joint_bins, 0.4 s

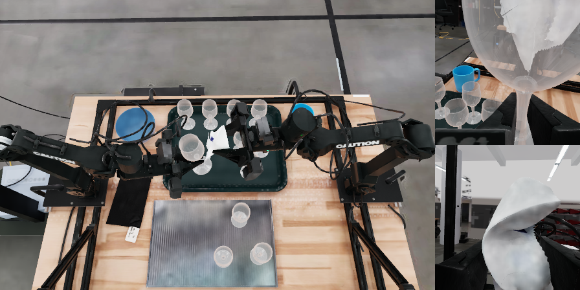R joints -2 85 63 38 -14 1, -13 15 436, -18 95 27, 98 17 5, 39. L joints -9 67 46 10 -20 -8, -4 60 311, 19 -96 -19, -98 -21 7, 8. Camera -302 4 1047, 42 1 -91, -1 -100 -1

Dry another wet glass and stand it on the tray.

127 139 147 121 124 129 112 115 135 120 155 96 120 0
